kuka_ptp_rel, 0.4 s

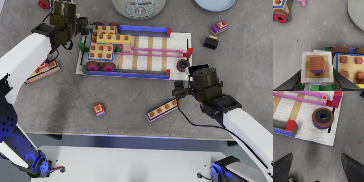R joints 21 69 37 -17 7 10, 305 -203 78, 61 13 -78, 19 -98 -1, 71. L joints -15 105 82 -23 -14 -13, 497 211 138, 69 4 -73, 7 -100 0, 31. Camera -2 -28 795, 35 2 -94, 3 -100 -1

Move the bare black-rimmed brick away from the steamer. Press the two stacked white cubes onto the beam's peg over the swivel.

R: PTP_REL {A1 -5.78, A2 9.25, A3 8.12, A4 -0.83, A5 -0.08, A6 0.98}
R: GRIP(69.4)
L: PTP_REL {A1 -3.62, A2 -1.44, A3 0.89, A4 -3.13, A5 -1.39, A6 -1.63}
L: GRIP(0.0)
